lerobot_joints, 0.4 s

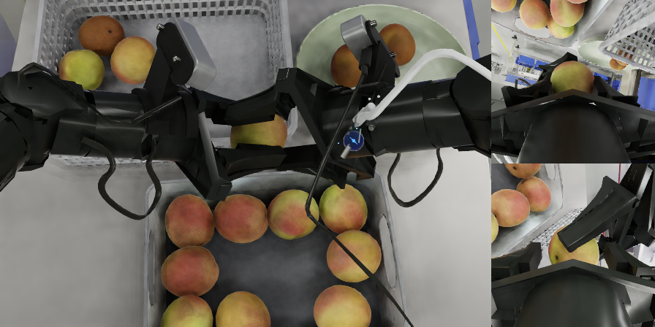R joints 19 99 -68 69 50 -8, 336 -3 154, 18 83 -53, 11 52 85, 73. L joints -20 98 -65 -76 48 89, 338 3 153, 21 -85 -48, 90 36 -24, 50. Camera 3 1 726, 47 2 -88, 1 -100 -2
{"right_j1.pos": 19.0, "right_j2.pos": 98.9, "right_j3.pos": -67.9, "right_j4.pos": 69.1, "right_j5.pos": 49.6, "right_j6.pos": -8.2, "right_grip.pos": 86, "left_j1.pos": -20.3, "left_j2.pos": 98.5, "left_j3.pos": -64.8, "left_j4.pos": -75.8, "left_j5.pos": 48.5, "left_j6.pos": 88.5, "left_grip.pos": 58}

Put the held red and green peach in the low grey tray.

{"right_j1.pos": 19.6, "right_j2.pos": 98.8, "right_j3.pos": -68.0, "right_j4.pos": 69.3, "right_j5.pos": 48.5, "right_j6.pos": -8.2, "right_grip.pos": 69, "left_j1.pos": -20.3, "left_j2.pos": 98.5, "left_j3.pos": -64.8, "left_j4.pos": -75.8, "left_j5.pos": 48.5, "left_j6.pos": 88.5, "left_grip.pos": 53}
